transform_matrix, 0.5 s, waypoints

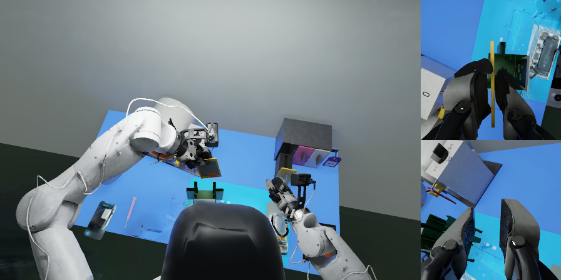R 432 -197 228, 84 45 -29, 26 -81 -52, 24. L 449 32 332, 2 -63 -78, -100 -9 4, 3. Camera 64 4 1167, 48 2 -87, 5 -100 1
right matrix: 0.472 0.258 0.843 0.432 -0.362 -0.815 0.452 -0.197 0.803 -0.519 -0.291 0.228; gripper: 0.024
left matrix: 0.096 -0.995 0.024 0.449 -0.773 -0.090 -0.629 0.032 0.628 0.042 -0.777 0.332; gripper: 0.003

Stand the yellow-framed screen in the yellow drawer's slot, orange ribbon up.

right matrix: 0.632 0.463 0.621 0.427 -0.502 -0.367 0.784 -0.144 0.591 -0.807 0.001 0.285
left matrix: 0.379 -0.917 0.124 0.446 -0.318 -0.254 -0.913 0.042 0.869 0.307 -0.388 0.332; gripper: 0.000
